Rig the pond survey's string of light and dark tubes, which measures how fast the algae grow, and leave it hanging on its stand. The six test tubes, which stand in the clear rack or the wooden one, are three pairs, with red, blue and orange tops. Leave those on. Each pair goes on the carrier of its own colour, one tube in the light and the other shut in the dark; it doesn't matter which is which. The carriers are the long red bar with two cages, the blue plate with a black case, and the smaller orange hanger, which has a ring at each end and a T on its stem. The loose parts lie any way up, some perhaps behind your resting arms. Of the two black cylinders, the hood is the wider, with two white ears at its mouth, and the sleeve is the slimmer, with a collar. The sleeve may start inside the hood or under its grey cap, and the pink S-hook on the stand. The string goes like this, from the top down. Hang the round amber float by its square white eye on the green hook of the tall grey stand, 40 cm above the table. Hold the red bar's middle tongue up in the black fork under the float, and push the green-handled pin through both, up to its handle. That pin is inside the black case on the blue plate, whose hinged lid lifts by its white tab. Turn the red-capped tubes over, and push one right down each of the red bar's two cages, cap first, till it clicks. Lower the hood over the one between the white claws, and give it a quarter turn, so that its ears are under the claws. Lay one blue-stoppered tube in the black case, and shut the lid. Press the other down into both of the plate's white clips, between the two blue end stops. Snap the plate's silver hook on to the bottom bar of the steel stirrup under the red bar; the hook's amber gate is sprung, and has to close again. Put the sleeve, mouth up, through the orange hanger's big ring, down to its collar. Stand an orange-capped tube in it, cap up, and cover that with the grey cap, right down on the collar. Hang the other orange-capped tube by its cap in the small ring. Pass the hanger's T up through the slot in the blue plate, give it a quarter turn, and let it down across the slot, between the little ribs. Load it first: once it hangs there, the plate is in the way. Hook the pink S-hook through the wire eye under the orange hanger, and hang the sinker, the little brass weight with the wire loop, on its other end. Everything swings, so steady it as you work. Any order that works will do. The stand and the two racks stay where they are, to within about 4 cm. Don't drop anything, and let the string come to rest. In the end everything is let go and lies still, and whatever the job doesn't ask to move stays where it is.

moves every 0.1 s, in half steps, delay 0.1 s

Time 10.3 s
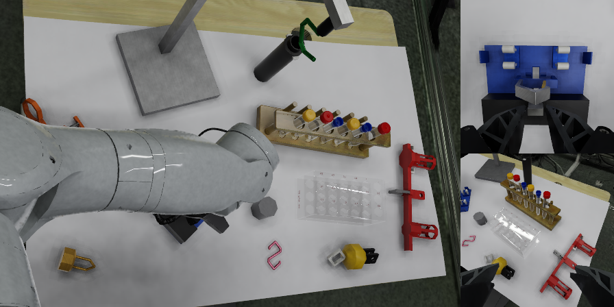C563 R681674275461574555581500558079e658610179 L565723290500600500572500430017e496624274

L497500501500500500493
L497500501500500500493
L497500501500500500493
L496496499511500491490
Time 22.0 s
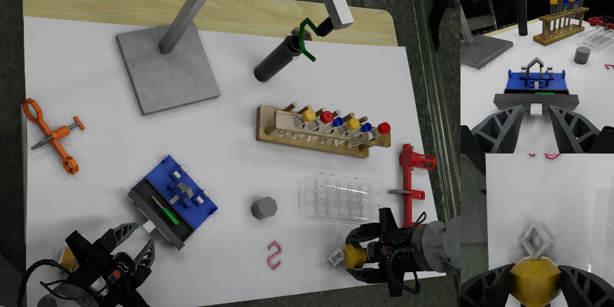C563 R651727271474597499494500600046e669618207 L552715277561549563571500430026e455628241

R503478497
R503478497
R501474498
R502470501
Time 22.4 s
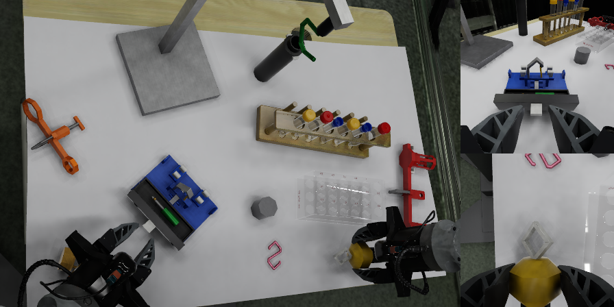C563 R651722270474597499494500600046e670615206 L552715277561549563571500430026e455628241

R503470499
R503470499
R501472498
R501484498
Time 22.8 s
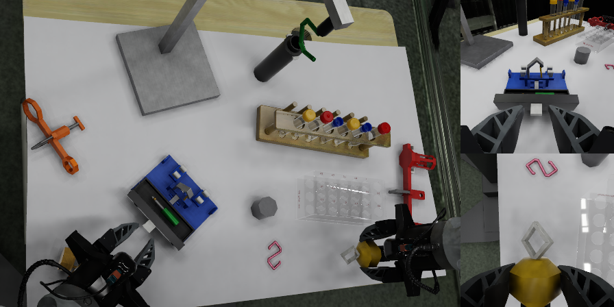C563 R651716271475597499494500600046e671613204 L552715277561549563571500430026e455628241

R501494498
hold
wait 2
R493500502499500502490e501500503
R470496509501500511490e502502507
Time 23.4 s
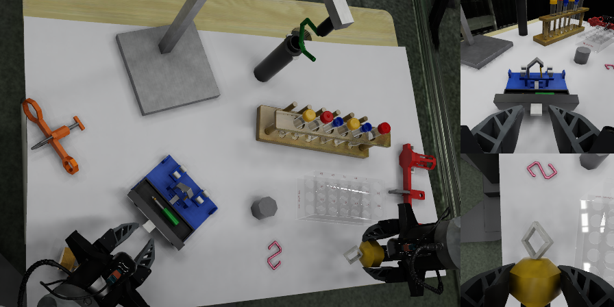C563 R651714270474597498494500600046e671612204 L552715277561549563571500430026e455628241

R438490521506498521490e502504511
R411480533511496531490e503506516
R385468539512494540490e503508522
R367452543512494546490e503508528
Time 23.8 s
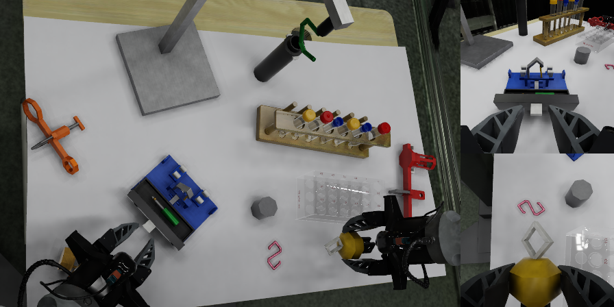C563 R636711275457590502493495600046e671613206 L552715277561549563571500430026e455628241

R357434546514496551490e504506531
R355418548515498556490e504506533
R357400546512502559490e505504535
R369384548510504563490e504502537
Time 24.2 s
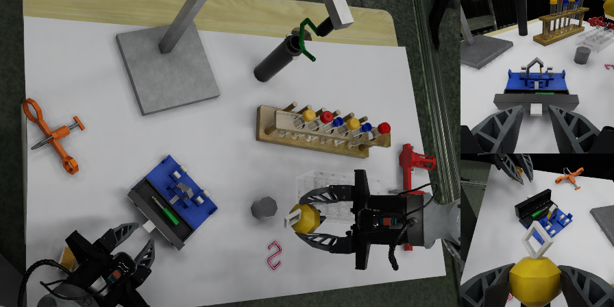C563 R606696284425566509497483599046e672614212 L552715277561549563571500430026e455628241

R385374547510506563490e505500535
R405370548507510560490e505498535
R424368548505514559490e504496533
R445372549502516556490e504494531
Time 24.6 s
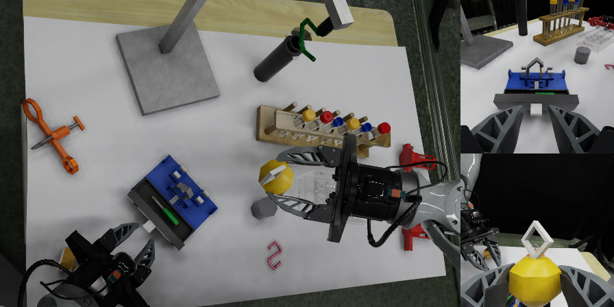C563 R584670294405525518513480597046e673614219 L552715277561549563571500430026e455628241

R462382548500516551490e505492529
R479394548498518544490e504492527
R493408546495518539490e503490522
R503424541495516534490e502492520
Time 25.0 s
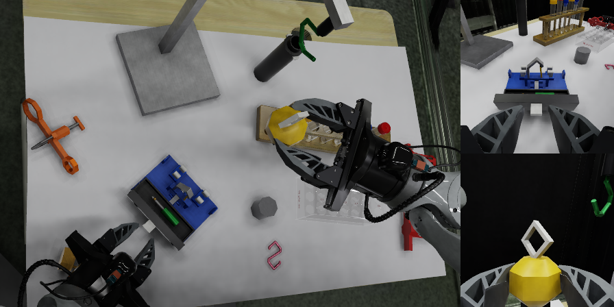C563 R577646304406491531532490594046e674613224 L552715277561549563571500430026e455628241

R507442534497514527490e501494515
R508460526498510518490e502494511
R505478516499506510490e501496509
R502492507e501498504
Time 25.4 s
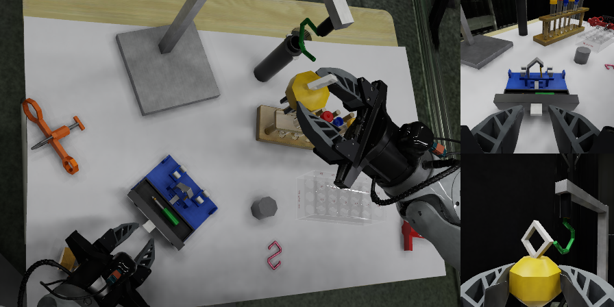C563 R579636310411476540541499591046e674611226 L552715277561549563571500430026e455628241

hold
hold
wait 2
R496502511
R492504523
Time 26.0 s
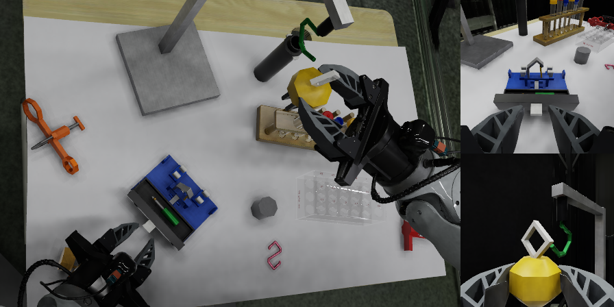C563 R579635311412475541542499591046e674611227 L552715277561549563571500430026e455628241

R492504525
R492504525
R489506526
R490504522
